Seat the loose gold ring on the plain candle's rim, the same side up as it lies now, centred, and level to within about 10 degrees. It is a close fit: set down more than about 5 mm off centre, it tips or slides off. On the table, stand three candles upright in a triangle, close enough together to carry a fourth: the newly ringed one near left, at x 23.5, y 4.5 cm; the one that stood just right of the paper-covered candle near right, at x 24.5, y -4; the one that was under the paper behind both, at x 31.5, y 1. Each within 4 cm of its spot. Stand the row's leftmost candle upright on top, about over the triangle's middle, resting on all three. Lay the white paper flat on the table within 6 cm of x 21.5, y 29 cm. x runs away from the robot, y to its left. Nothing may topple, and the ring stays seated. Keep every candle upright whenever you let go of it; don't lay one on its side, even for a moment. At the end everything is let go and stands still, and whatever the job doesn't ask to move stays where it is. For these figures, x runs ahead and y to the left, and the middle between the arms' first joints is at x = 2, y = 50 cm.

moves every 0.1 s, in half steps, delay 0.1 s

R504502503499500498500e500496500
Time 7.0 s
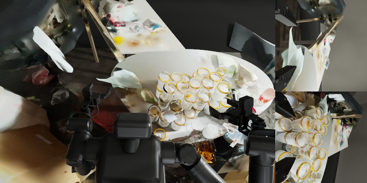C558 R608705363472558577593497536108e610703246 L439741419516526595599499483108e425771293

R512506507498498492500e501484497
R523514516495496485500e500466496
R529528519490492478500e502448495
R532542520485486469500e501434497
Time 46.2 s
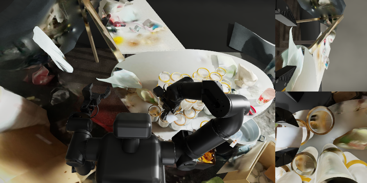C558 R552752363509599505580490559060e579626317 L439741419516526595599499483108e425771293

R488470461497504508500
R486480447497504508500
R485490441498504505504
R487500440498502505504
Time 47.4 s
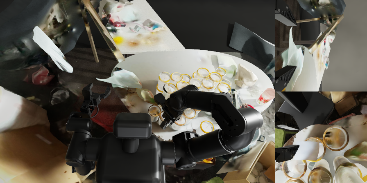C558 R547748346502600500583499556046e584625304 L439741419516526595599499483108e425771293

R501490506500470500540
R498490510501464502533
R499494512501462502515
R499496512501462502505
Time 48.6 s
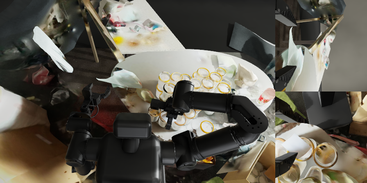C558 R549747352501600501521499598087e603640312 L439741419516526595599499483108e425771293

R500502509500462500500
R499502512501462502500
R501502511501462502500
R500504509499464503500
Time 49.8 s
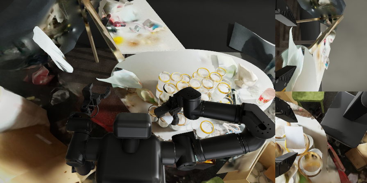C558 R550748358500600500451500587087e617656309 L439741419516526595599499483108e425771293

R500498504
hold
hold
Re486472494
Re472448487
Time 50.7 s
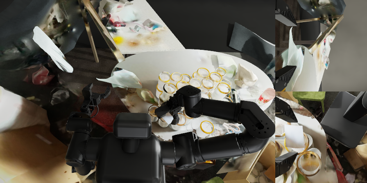C558 R549748358499600500449499586087e610645305 L439741419516526595599499483108e425771293

R506498504e449446487
R508498503e446448489
R507500501e444450489
R505500502e440454491
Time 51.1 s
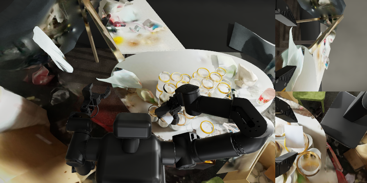C558 R549748358499600500449499586087e600635303 L439741419516526595599499483108e425771293

R505500502e438458492
R506498504e439462494
R506498504
R506498504
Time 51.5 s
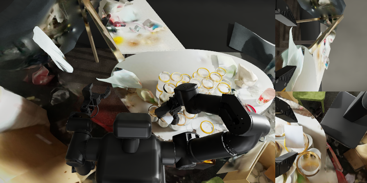C558 R550748358499600500449499586087e589627301 L439741419516526595599499483108e425771293

hold
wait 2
R501504502
R501508502
R500512500
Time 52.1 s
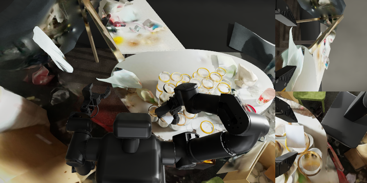C558 R550748359499600501450499586087e588626302 L439741419516526595599499483108e425771293

R501512497
R501512497
R500512500
R500512500
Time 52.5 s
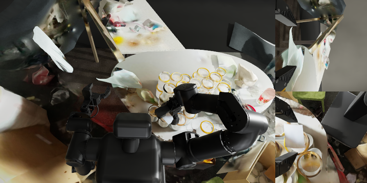C558 R550750359499600501450499587087e587627303 L439741419516526595599499483108e425771293

R499508498
R501508497
R501510497
R501510497e489496510
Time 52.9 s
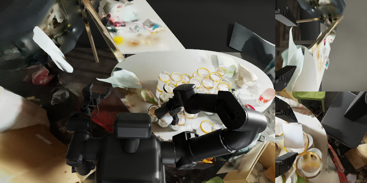C558 R550752359499600501450499587087e587627305 L439741419516526595599499483108e425771293

R501510497e487496511
R502510499
R502508499
R502506499
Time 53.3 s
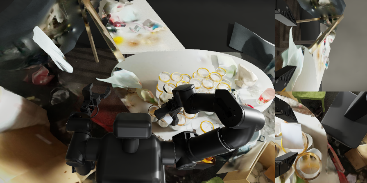C558 R550753359499600501450499586087e586626306 L439741419516526595599499483108e425771293

hold
hold
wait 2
R500502500500500500494
R500500500500500500494
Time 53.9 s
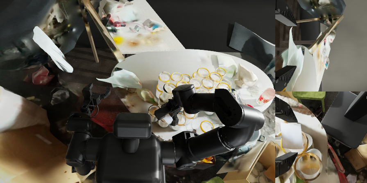C558 R550754359500600501450499586087e586626307 L439741419516526595599499483108e425771293

R500500500499500498488
R499500498499500498488
R500502496500500500488
R501504493498500501488
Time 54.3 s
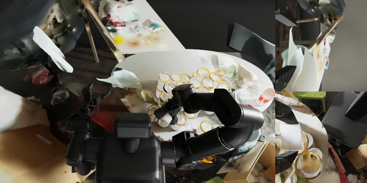C558 R550754360500600501450499586077e585626307 L439741419516526595599499483108e425771293

R500502496498500501488
R500502496498500501494
R500502496498500501494
R500502496498500501494
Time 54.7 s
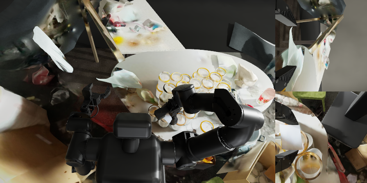C558 R550754360500600501450499586075e585626307 L439741419516526595599499483108e425771293

R500502496498500501504
R500502496
R500502496
R500502496
R500502496
R500502496
R500502496
R500486496
R499470494499498498500
R495462485502486499500
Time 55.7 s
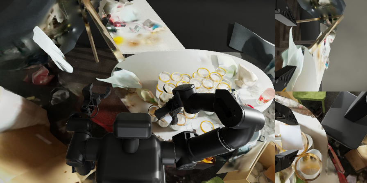C558 R550751358500600499449501586070e586626304 L439741419516526595599499483108e425771293

R493460472503474501504
R493476457501472502500
R500500500500500500505
R500500500500500500500
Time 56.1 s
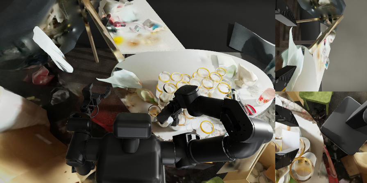C558 R550747354500600500438500579065e589626296 L439741419516526595599499483108e425771293

R500496496500494500500
R497496493
hold
hold
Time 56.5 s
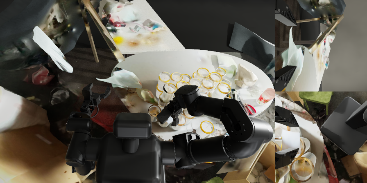C558 R550747353501600500437500578063e589627297 L439741419516526595599499483108e425771293

hold
R500500513500508500522
R501504521500514500522
R501504521500514500517
R501506515500510500507
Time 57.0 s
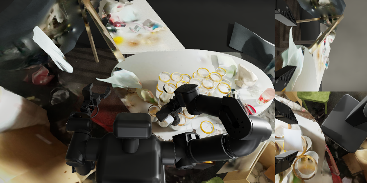C558 R550747356500600500442500582081e588626299 L439741419516526595599499483108e425771293

R502508514500508500500
R501508511500508500500
R500506509500506500500
R500508504
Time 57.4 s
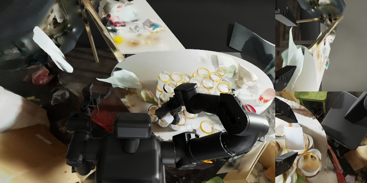C558 R550748358500600500447500585085e587626301 L439741419516526595599499483108e425771293

R499510503
R500510500
R500510500
R500506500e489496505
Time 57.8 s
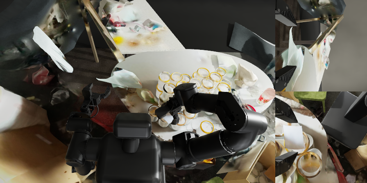C558 R550750359500600501448499586085e586626303 L439741419516526595599499483108e425771293

Re489494501
hold
hold
hold
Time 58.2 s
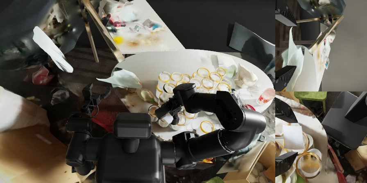C558 R550750359500600500448500585085e585626304 L439741419516526595599499483108e425771293

R500504500
R502510499
R501512497
R501510497
R501510497
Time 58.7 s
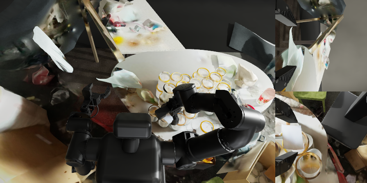C558 R550752359500600500448499586085e585626305 L439741419516526595599499483108e425771293

R502510499
R501510497
R501510497
R501512497
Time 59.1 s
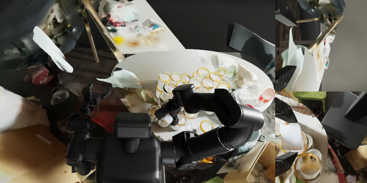C558 R550754359500600500448499586085e585626307 L439741419516526595599499483108e425771293

R500510500
R500500500
R500500500
hold
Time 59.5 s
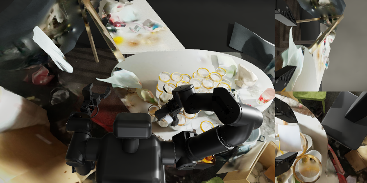C558 R550755359500600500448500586085e585626308 L439741419516526595599499483108e425771293

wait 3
R504500498
R505500496
R506498495
R505498493
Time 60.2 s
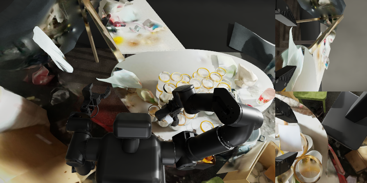C558 R551755358500600500448500585085e585626308 L439741419516526595599499483108e425771293

R505500491
R504500489
R505498491
R504498494
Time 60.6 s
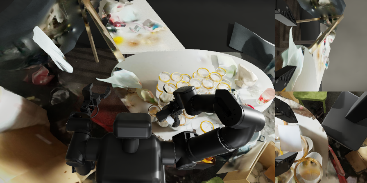C558 R552755357500600500448500585085e586626306 L439741419516526595599499483108e425771293

R502498495
Re492496497
R496500502e490496503
R496500506
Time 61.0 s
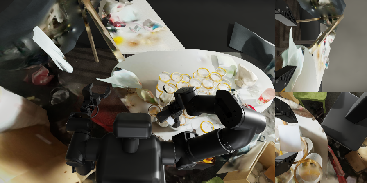C558 R553755356500600500448500585085e586626305 L439741419516526595599499483108e425771293

R496502506
R496502506
R497504504
R498506501
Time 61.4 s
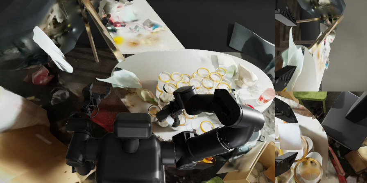C558 R552756357500600500448500585085e585626307 L439741419516526595599499483108e425771293

R500508500
R499506498
Re489496505
Re490496503
